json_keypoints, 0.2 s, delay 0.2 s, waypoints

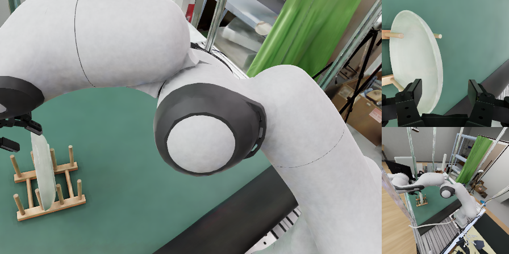R 487 397 227, -13 -64 -76, -12 -75 65, 55. Camera 34 414 718, 49 -53 -69, -55 -80 23
{"arm": {"points": [502.2, 474.1, 317.3, 491.8, 425.2, 201.9, 482.5, 368.9, 251.2]}}

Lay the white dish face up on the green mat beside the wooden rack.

{"arm": {"points": [502.3, 463.3, 293.4, 493.8, 413.9, 178.1, 484.8, 357.9, 227.1]}}
